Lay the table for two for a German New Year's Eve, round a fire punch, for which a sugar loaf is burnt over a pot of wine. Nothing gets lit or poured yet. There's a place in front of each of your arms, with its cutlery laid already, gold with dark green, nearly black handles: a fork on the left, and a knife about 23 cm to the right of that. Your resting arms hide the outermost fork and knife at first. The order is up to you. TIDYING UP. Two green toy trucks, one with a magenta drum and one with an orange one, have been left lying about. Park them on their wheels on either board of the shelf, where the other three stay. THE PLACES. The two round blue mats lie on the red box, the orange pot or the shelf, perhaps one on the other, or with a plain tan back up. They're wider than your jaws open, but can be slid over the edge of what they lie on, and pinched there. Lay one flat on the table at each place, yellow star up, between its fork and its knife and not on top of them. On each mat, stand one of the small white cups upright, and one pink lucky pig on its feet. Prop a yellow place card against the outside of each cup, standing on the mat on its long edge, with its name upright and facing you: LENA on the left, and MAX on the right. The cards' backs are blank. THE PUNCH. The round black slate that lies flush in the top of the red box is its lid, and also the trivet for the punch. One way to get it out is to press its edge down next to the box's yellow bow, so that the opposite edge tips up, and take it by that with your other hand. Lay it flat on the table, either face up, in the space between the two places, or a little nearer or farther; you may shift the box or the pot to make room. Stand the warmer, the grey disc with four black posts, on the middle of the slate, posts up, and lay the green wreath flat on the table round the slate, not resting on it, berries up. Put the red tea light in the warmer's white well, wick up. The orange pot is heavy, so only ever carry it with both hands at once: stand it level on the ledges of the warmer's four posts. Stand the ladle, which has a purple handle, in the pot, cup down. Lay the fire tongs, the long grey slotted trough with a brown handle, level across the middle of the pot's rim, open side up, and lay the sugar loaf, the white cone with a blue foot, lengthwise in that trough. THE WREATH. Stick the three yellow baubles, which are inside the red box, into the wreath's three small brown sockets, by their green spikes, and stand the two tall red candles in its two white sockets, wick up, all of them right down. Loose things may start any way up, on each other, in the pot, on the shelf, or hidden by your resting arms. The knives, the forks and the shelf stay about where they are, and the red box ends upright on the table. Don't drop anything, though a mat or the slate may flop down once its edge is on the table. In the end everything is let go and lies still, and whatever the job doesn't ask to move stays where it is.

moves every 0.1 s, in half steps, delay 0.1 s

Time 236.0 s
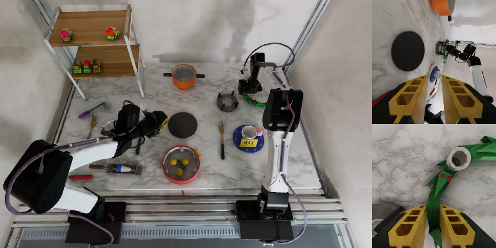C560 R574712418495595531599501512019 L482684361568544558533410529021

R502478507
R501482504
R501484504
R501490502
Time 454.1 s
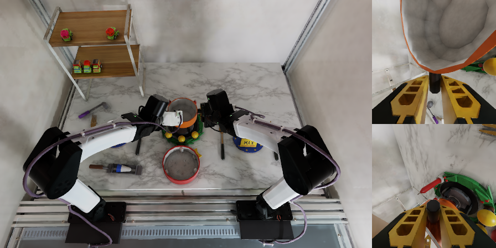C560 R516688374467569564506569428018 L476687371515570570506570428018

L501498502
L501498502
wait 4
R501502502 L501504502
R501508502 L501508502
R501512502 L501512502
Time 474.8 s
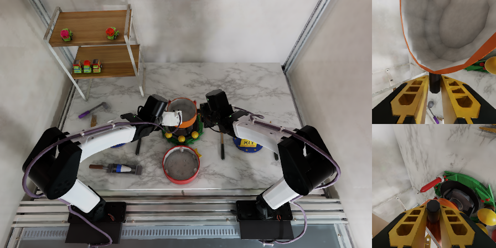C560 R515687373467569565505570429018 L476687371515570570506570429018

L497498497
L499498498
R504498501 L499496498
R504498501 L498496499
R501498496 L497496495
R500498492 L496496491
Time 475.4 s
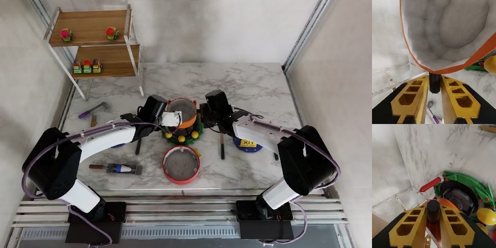C560 R515688373467569565505570428018 L475687371515570570506570429018

R500496494 L498496491
R501496496 L499494496
R502494499 L502494499
R502496501 L502494499
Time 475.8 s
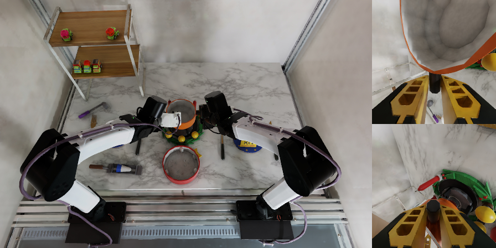C560 R515688372467569564505569428018 L475687370515570570505570429018

R502494501 L502494499
R502494501 L502494501
R502496501 L502496501
R502496501 L502496501
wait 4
R502502501 L502502501
R502506501 L502504501
R502508501 L502508501
R500510500 L502510501
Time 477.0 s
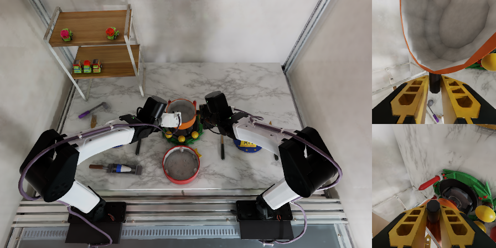C560 R515687372467568565505570429018 L475686370515570570505570429018

R502514501 L502514501
R502516501 L502516501
R502516501 L501516502
R502514501 L501516502
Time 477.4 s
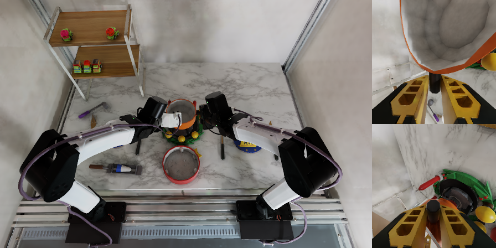C560 R515688372466568565504570429018 L475686369514570570505570429018

R502512501 L501516502
R501512502 L501514502
R502512501 L501514502
R502512501 L501514502
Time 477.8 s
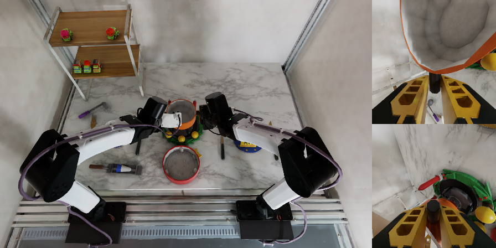C560 R515688372466568565504571429018 L475687369514569570505571429018

R502512501 L501512502
R500510500 L501512502
R500510500 L501512502
R500510500 L499510502
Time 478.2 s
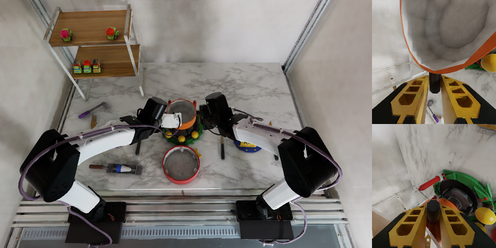C560 R515688372466567566505571430018 L475687369515569571505571430018

R500508500 L500508500
R498506499 L500504500
hold
hold
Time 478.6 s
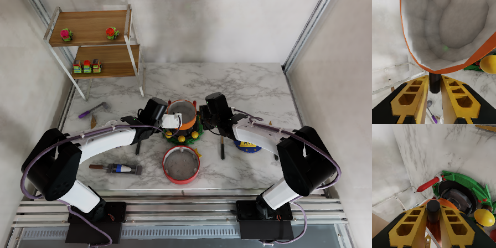C560 R515689372467568565505570429018 L475688369515570570506570429018

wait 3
R499500502 L501498504
R500500506 L502500507
R502500509 L504498509
R503496511 L505496512
R502492515 L506492514
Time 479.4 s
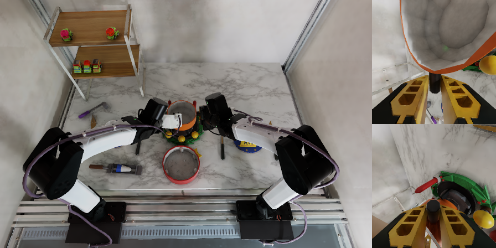C560 R515690372467569564505570428018 L475689370515570570506570428018

R503492518 L507492519
R503492520 L507492521
R503492518 L507492521
R502492515 L506492516
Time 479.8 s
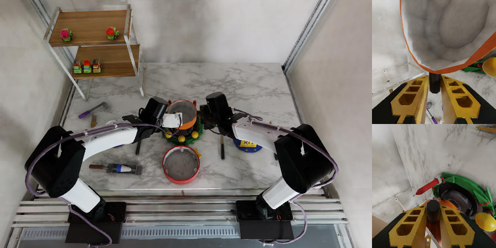C560 R516690374467568565505570429018 L476689371515570570506570429018

R501492511 L505492512
R501492511 L503492511
R500492508 L504492509
R500492508 L504492509
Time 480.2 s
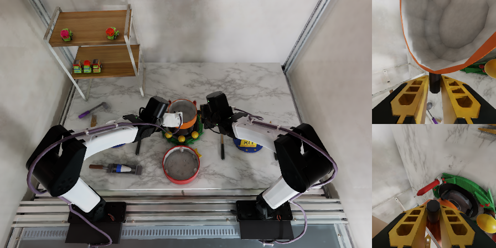C560 R516690374467568565505570429018 L476689372515570570506570429018

R500492506 L502492507
R499492504 L503492505
R499492502 L501492502
R498494501 L502494501
